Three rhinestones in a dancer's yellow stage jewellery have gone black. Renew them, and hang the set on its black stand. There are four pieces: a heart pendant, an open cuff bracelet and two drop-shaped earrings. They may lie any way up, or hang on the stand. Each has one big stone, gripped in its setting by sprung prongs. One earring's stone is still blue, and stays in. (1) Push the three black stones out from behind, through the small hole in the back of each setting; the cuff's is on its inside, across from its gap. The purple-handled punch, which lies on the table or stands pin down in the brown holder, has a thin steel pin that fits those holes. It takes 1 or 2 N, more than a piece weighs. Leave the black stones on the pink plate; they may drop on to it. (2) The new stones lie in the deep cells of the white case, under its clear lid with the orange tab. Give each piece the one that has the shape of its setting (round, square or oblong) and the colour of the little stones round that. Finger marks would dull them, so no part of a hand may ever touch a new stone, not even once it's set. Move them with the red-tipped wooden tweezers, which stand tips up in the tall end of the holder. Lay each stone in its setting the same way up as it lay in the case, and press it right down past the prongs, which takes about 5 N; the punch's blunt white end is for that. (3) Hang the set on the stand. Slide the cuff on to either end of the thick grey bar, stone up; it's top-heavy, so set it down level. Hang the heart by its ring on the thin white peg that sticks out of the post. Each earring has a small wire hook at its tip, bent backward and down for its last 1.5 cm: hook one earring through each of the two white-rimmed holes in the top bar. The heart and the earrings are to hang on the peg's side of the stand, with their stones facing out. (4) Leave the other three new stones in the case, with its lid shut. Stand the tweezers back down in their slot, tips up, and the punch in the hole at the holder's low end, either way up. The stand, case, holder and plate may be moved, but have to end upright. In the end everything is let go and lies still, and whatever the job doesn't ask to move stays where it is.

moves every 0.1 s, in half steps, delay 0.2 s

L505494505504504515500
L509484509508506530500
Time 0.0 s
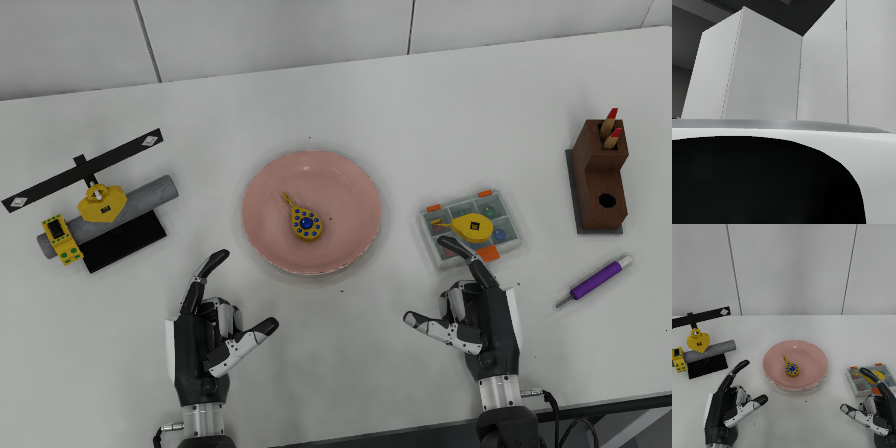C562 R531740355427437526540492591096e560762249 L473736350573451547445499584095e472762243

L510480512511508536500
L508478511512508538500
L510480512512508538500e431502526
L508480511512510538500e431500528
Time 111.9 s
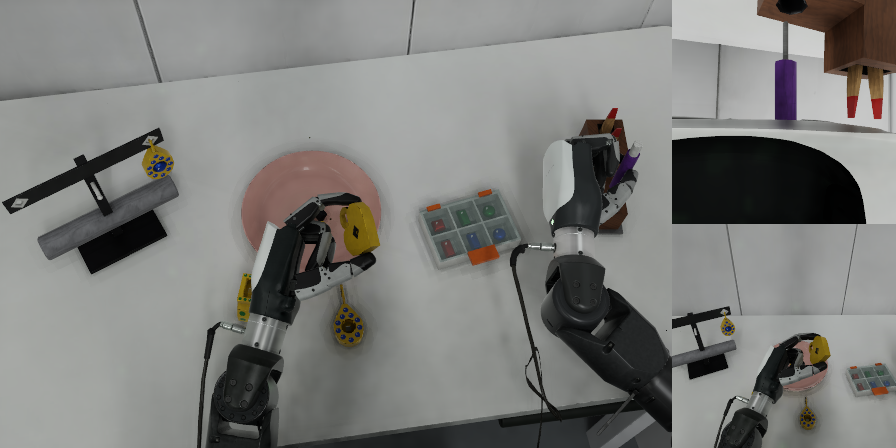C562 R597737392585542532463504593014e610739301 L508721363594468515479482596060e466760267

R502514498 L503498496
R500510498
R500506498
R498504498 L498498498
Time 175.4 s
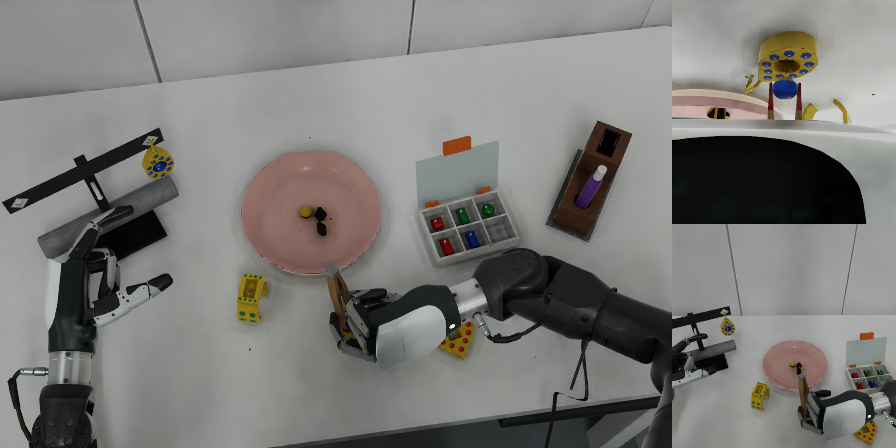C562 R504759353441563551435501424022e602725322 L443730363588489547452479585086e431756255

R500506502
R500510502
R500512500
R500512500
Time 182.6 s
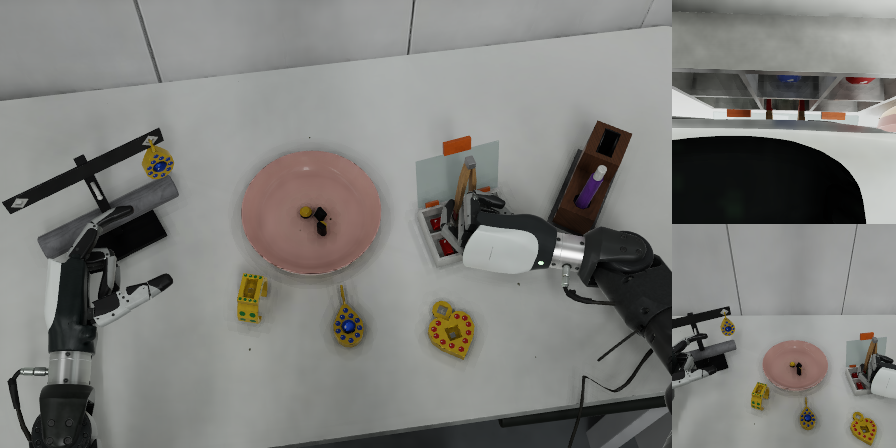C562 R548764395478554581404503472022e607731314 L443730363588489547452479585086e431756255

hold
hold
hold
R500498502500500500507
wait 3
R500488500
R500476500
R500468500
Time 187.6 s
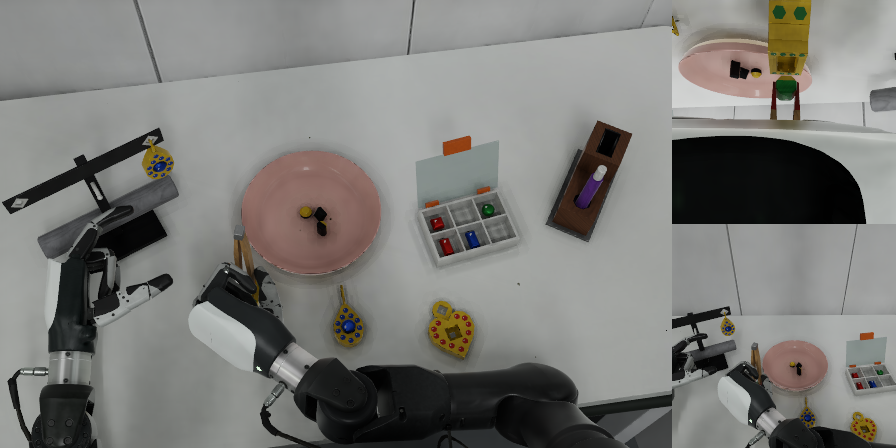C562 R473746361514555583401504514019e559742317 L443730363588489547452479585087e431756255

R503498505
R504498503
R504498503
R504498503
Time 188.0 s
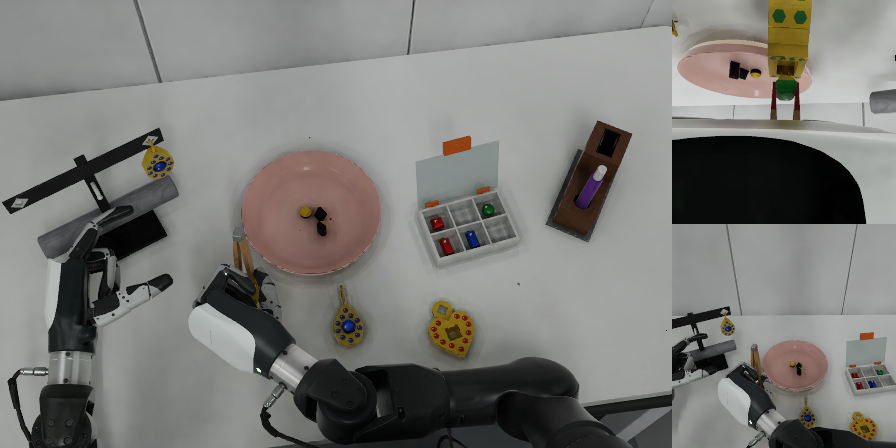C562 R473745361515554583401504515019e560741318 L443730363588489547452479585087e431756255

R504498503
R504498503
R504498503
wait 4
R500504502500500502500
R499508504501502506500
R499512504
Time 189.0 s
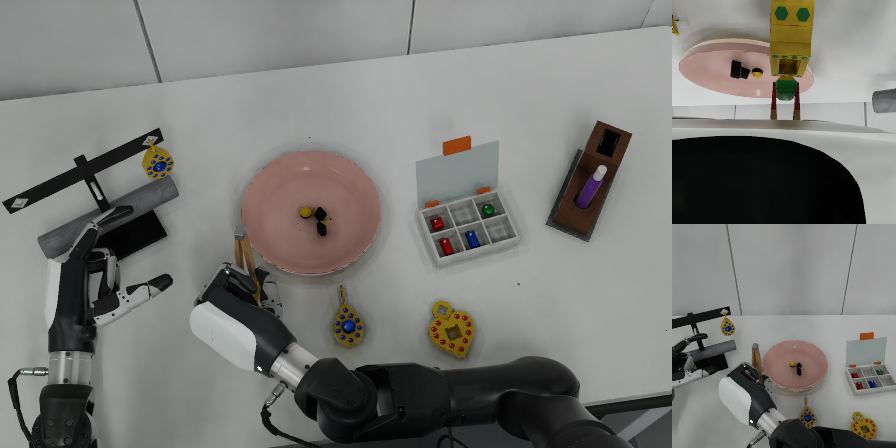C562 R473745362515554583401503516019e560741318 L443730363588489547452479585087e431756255

R498516500
R498512498
R498506498
R496502497
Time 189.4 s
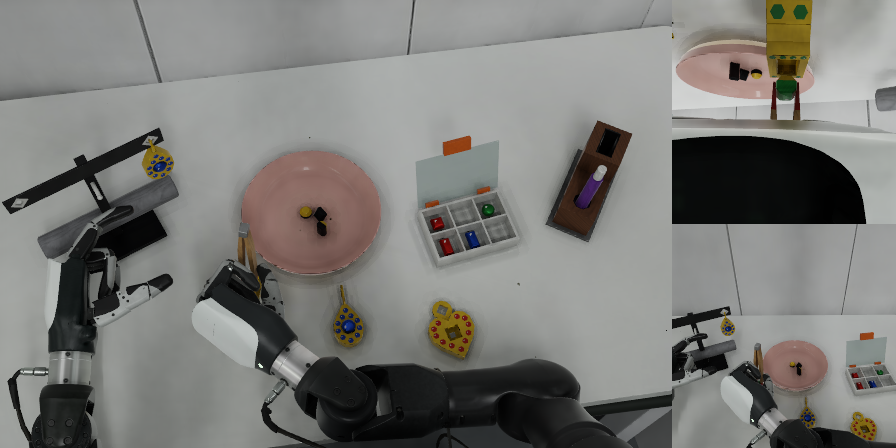C562 R474747363515554583401501517019e560742317 L443730363588489547452479585087e431756255

R496502497
R498502498
R498502498
R497502495
R497500495
R497500495
R497500493500502500500
R497504493
R495508493
R495508495
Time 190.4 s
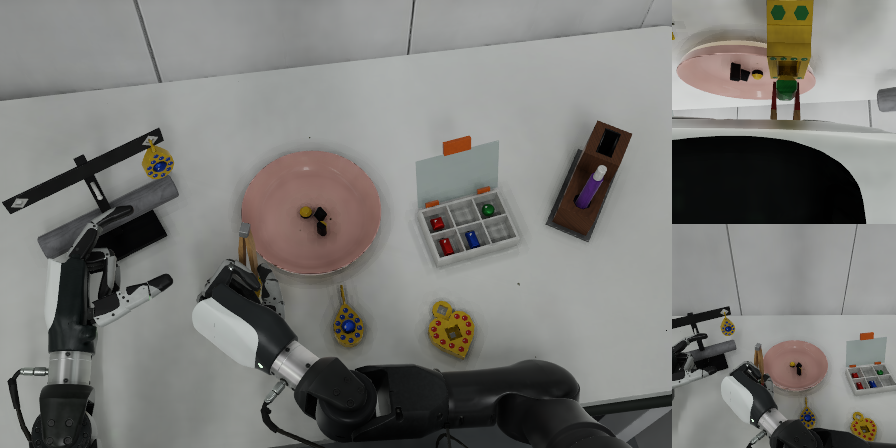C562 R474747363516554583402501518019e560742317 L443730363588489547452479585087e431756255

R497504495
R497502495
R497502495
R497502495
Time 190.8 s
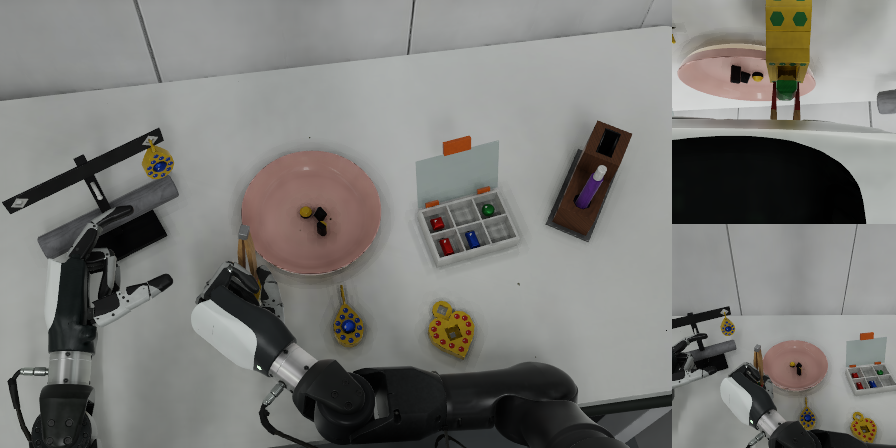C562 R474747363516554583402502518019e559742316 L443730363588489547452479585087e431756255

R497502495
R497502495
R497502495
R496502497
R494504497
R496508497
R494510497
R496508497
R496504497
R497502495
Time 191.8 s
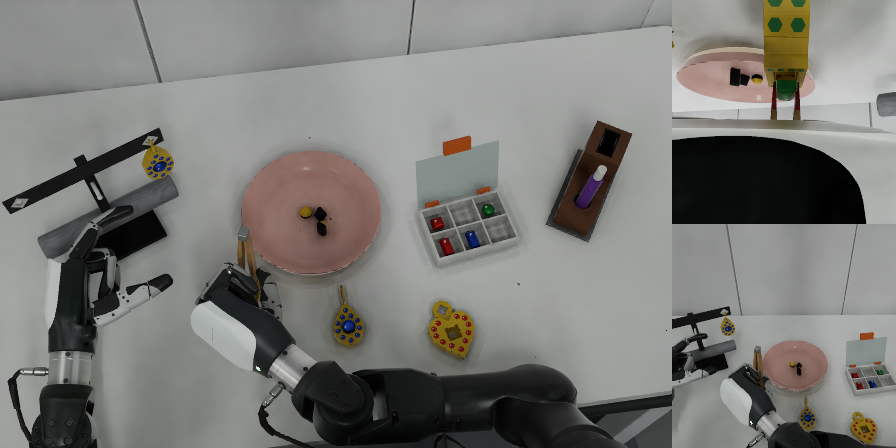C562 R474749363516554583402502518019e559743316 L443730363588489547452479585087e431756255

R497500495
R496500497
hold
R496500497
R496500497
R496500497
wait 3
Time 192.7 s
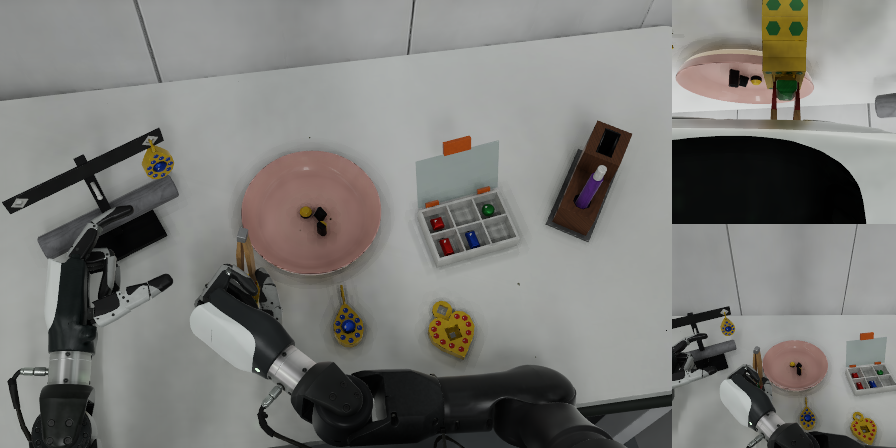C562 R473749362516554583402501518019e559743316 L443730363588489547452479585087e431756255

hold
R500500500500500500517
R500500500500500500517
R500502500500500500507
hold
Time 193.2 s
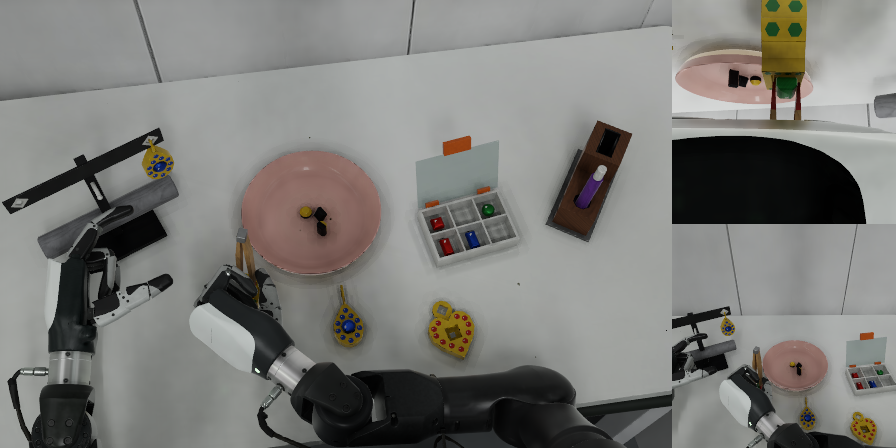C562 R473749362516554583402501518024e559743316 L443730363588489547452479585087e431756255

hold
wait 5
R502488500
R502476500
R502470500
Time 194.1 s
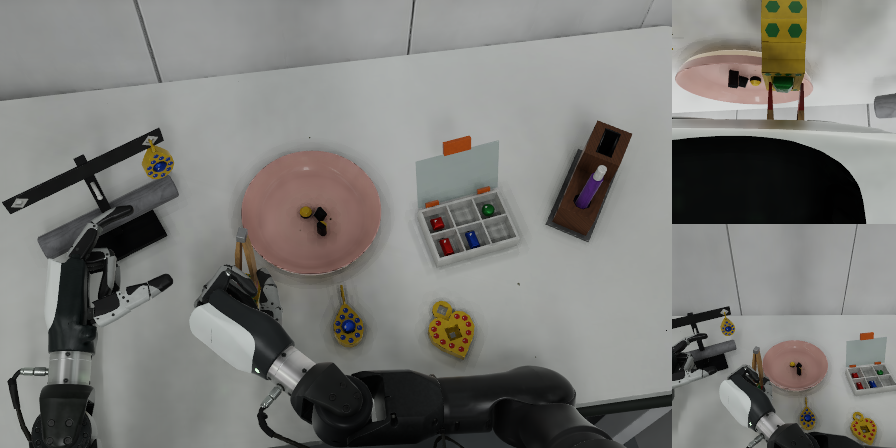C562 R473749362516554583402501518025e559743316 L443730363588489547452479585087e431756255

R503466505
R516472515502492500500
R528480527502484500500
R554494541502480498500
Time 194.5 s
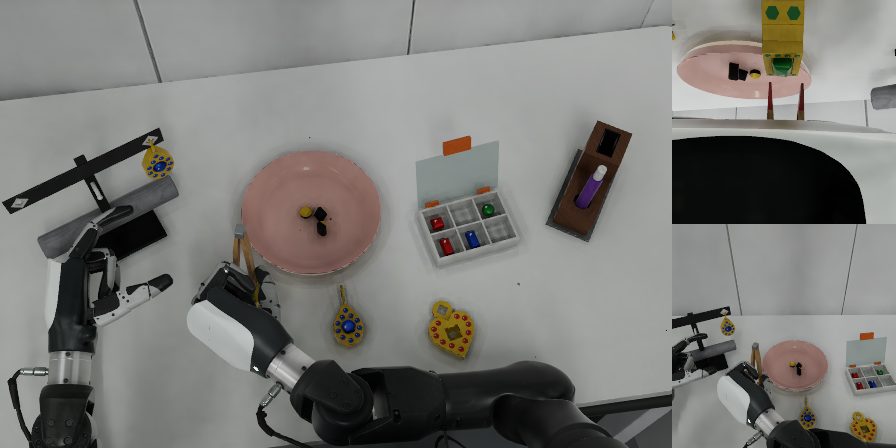C562 R473744361512555583401500515025e562741318 L443730363588489547452479585087e431756255

R569500547504478501500
R568502543504482501500
R571506539504486499500
R573508538504488499500
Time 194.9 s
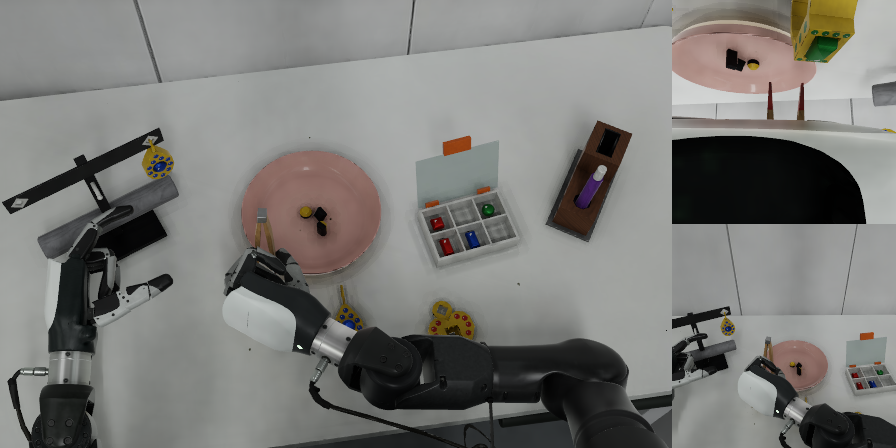C562 R483745368499554584400500499025e577736322 L443730363588489547452479585087e431756255

R577512538502488498500
R556510531
R556510529502498498500
R561510526500494500500
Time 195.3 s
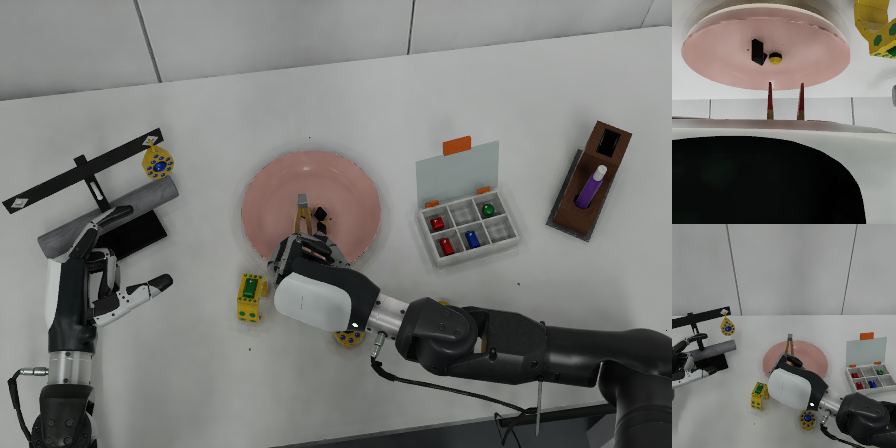C562 R495746374492553585400500490025e591732322 L443730363588489547452479585087e431756255

R576514530500494498500
R558512527
R556510527500498498500e534502477
R561510526e537504473
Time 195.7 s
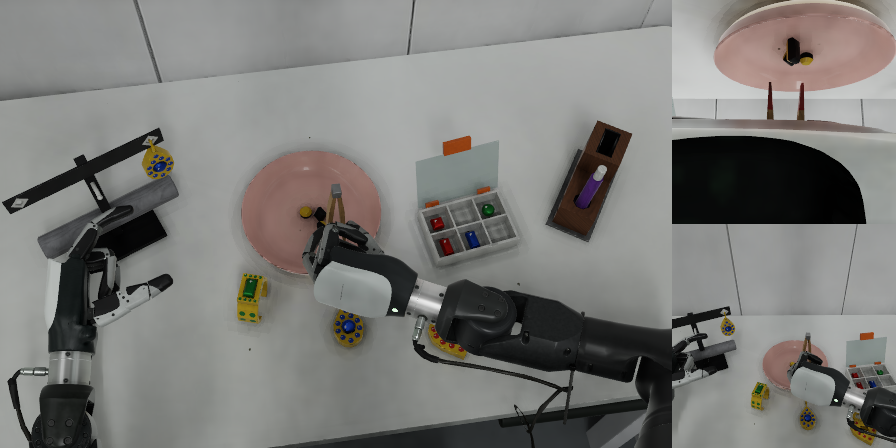C562 R505748378488552585401501486025e600729320 L443730363588489547452479585087e431756255

R580516533498498498500
R558516527
R555508527500500498500
R560506528500496500500e523500481
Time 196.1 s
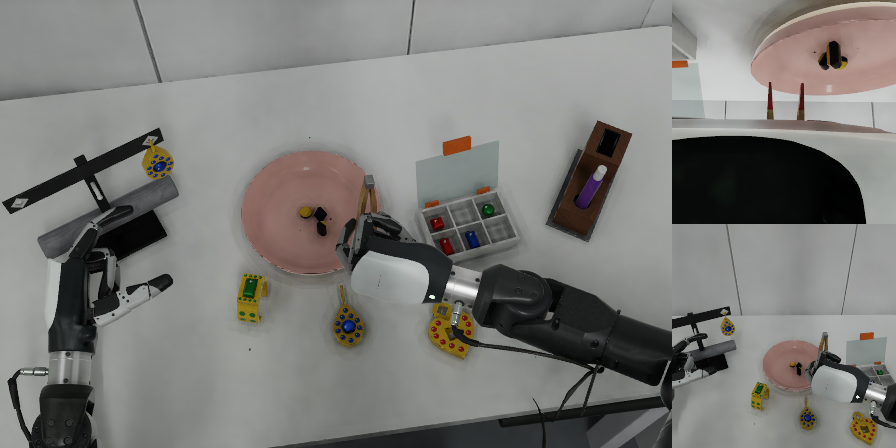C562 R516751383485553584402501482025e606728317 L443730363588489547452479585087e431756255

R576510534500496498500e525500480
R560512530
R553512526496500497500
R549506524
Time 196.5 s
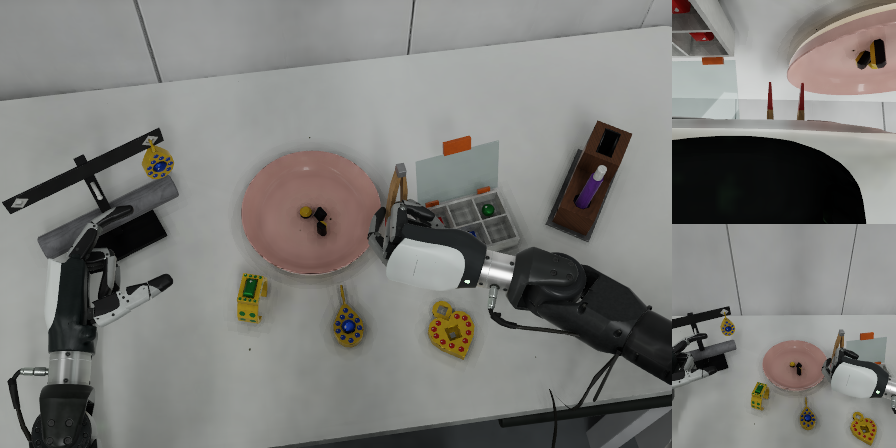C562 R526752387482552584402501478025e610727315 L443730363588489547452479585087e431756255

R551506526498498498500e507500495
R547502526e503504494
R531500519
R522512512
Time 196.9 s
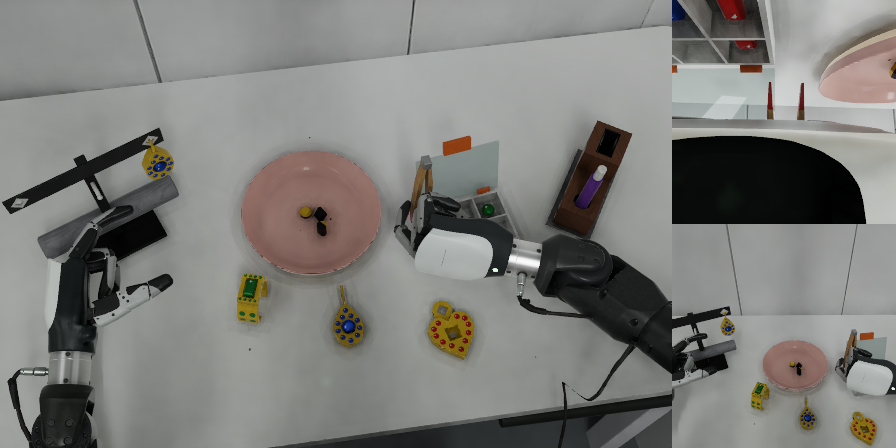C562 R533752391478552582403500475025e611727314 L443730363588489547452479585087e431756255

R519516507498498498500
R517514509
R515508508e493512495
R507508505e489518492
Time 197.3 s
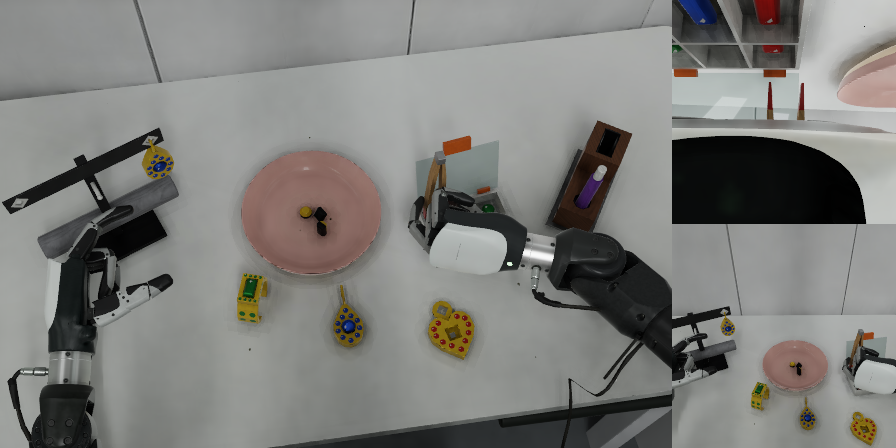C562 R537755392479554581403501474025e611728313 L443730363588489547452479585087e431756255

R502512502
R502518500
R500514500
R500506502
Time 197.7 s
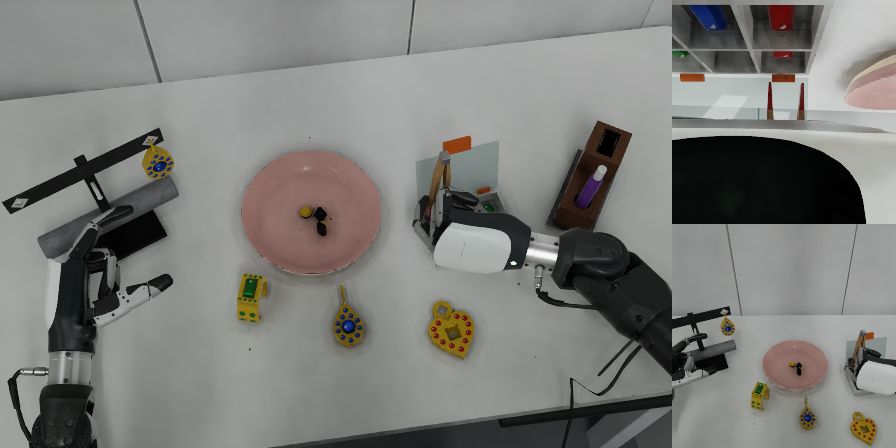C562 R538757393479554582403501474025e610730313 L443730363588489547452479585087e431756255

hold
hold
hold
hold
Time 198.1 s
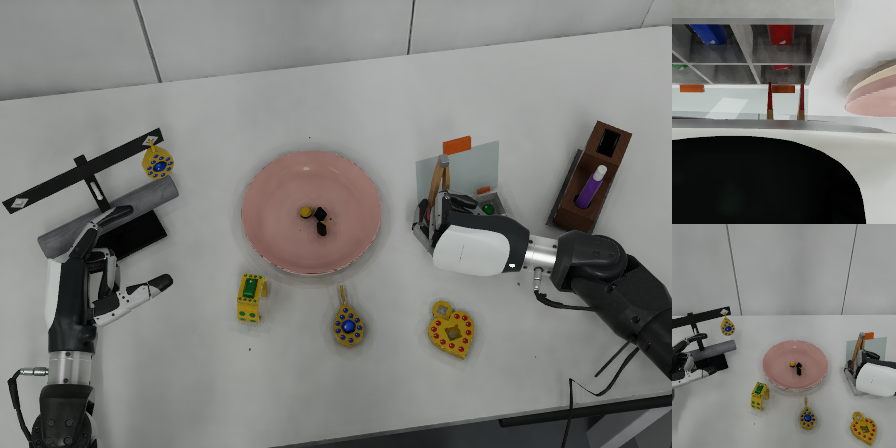C562 R538758393479554581403501474025e609730313 L443730363588489547452479585087e431756255

R504500501500498498500
R506504499500496498500
R506510499
R506512501500500498500
R502514500
R500516500
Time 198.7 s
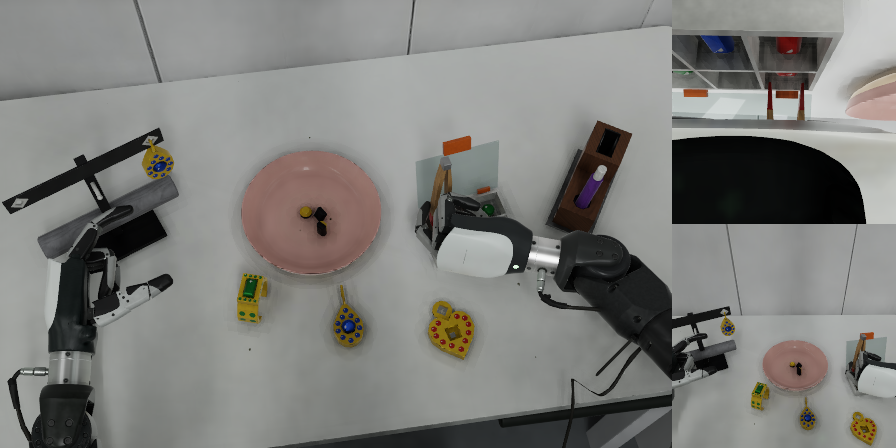C562 R539759393478554581404502473025e609730313 L443730363588489547452479585087e431756255

R498514500
R500514500e489516494
R500514500e487518494
R500512500
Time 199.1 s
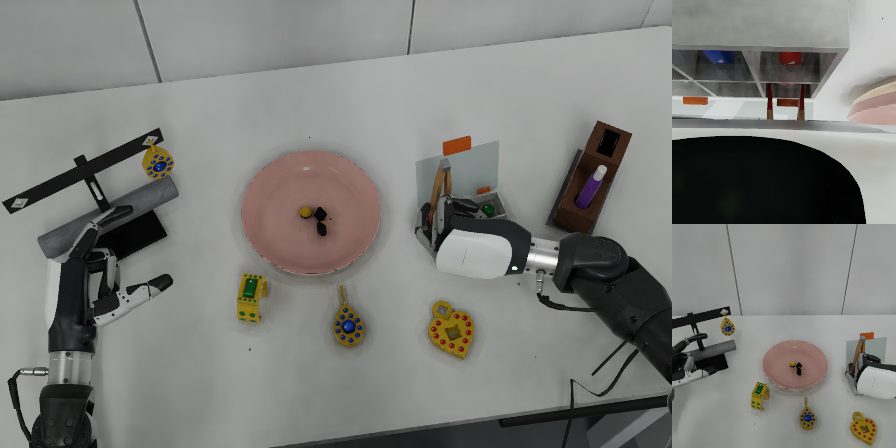C562 R539761393478553582404503472025e608731313 L443730363588489547452479585087e431756255

R502510498
R502506498
hold
hold
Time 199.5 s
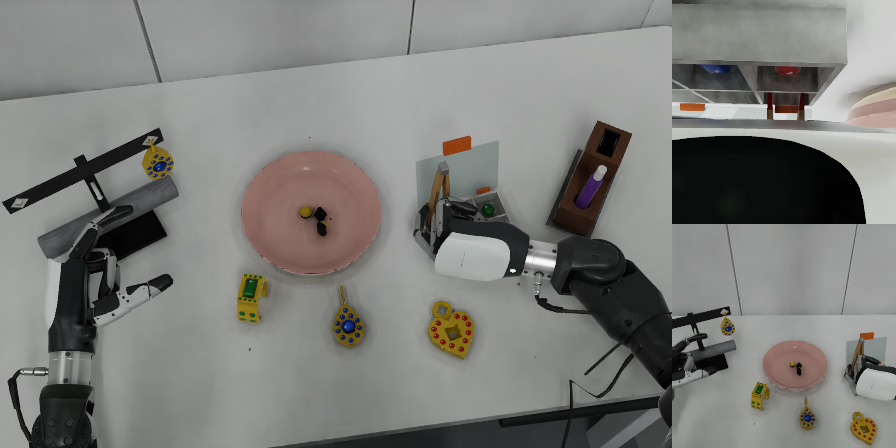C562 R539763393478553582404502473025e606733312 L443730363588489547452479585087e431756255

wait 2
R500502500498500500486
R500502500498500500486
R500500500498500500494
hold
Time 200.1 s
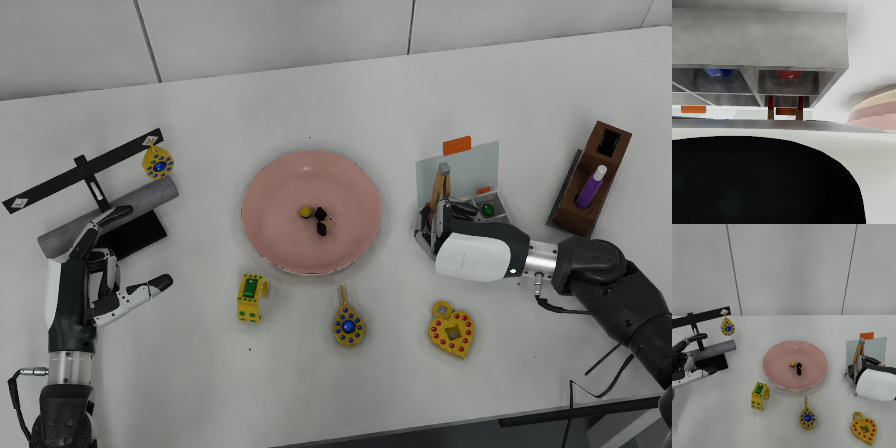C562 R539763393478554582404502473021e606733312 L443730363588489547452479585087e431756255

hold
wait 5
R500490500
R500480500
R500470500
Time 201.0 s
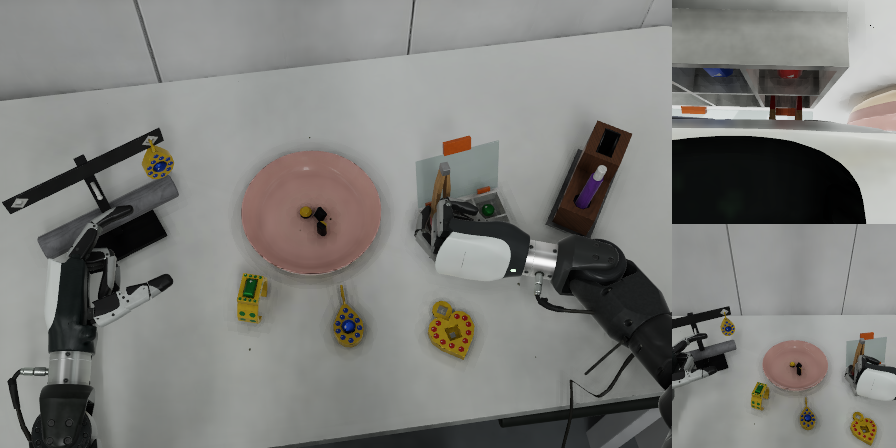C562 R538763392478555581404502473021e607733312 L443730363588489547452479585087e431756255

R502466502
R503464496504498501500
R503462492
R507466467504496501500
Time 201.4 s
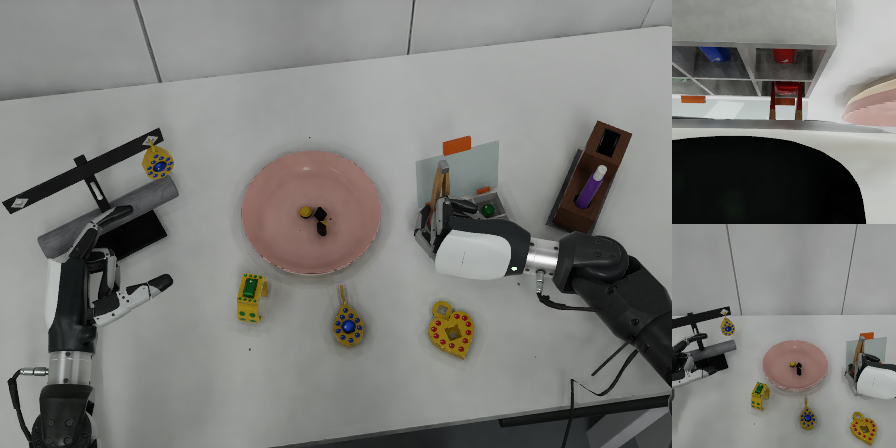C562 R538759391478556580404502471021e610731311 L443730363588489547452479585087e431756255

R507470442506494503500
R508486451504496503500
R506498446502496502500
R504496436502494502500
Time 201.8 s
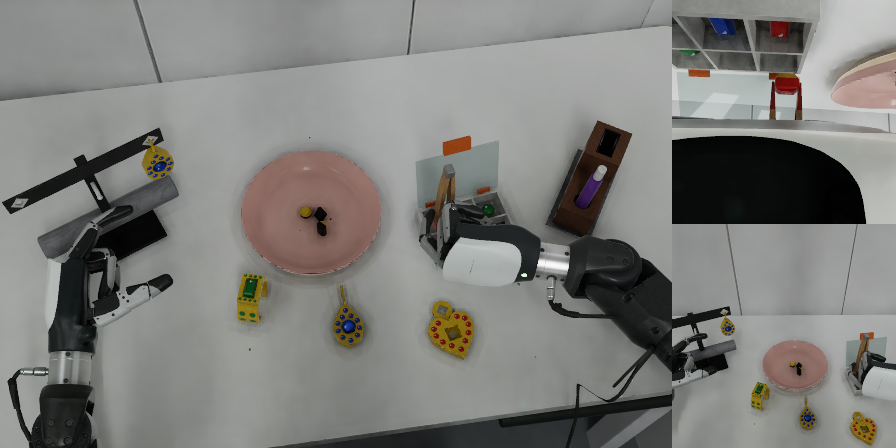C562 R539753384474553581405502468021e616729307 L443730363588489547452479585087e431756255

R506496426502494502500
R506496426502496500500e533508444
R504498424e529508444
R504500424500496500500
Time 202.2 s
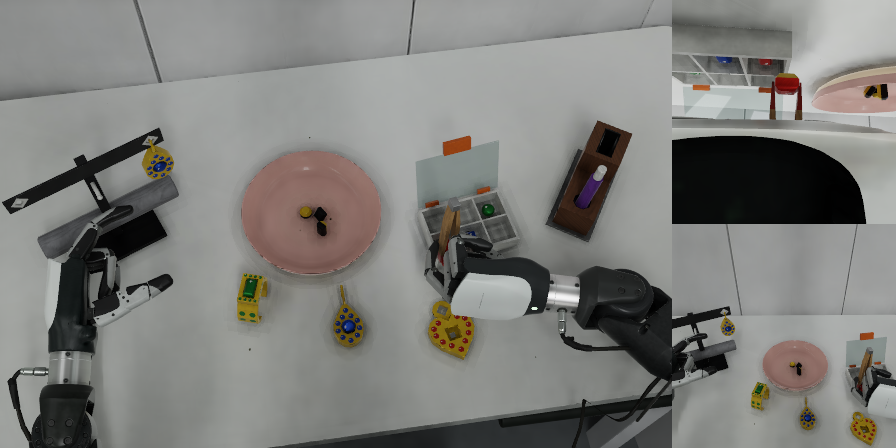C562 R539753371471553580406502465021e622730299 L443730363588489547452479585087e431756255

R505504430
R507504442
R505502452500500500500
R504500462
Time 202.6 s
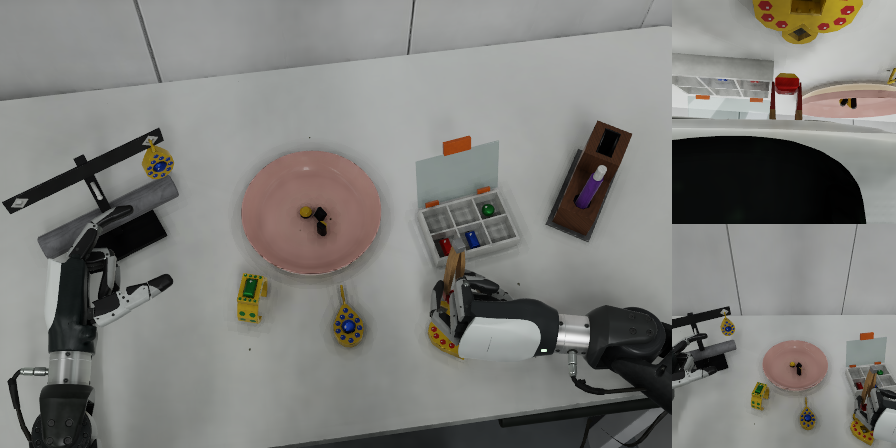C562 R540754358470554579407503463021e626730290 L443730363588489547452479585087e431756255

R503498478
R502502484500500500500
R504506488
R504508488e499512482
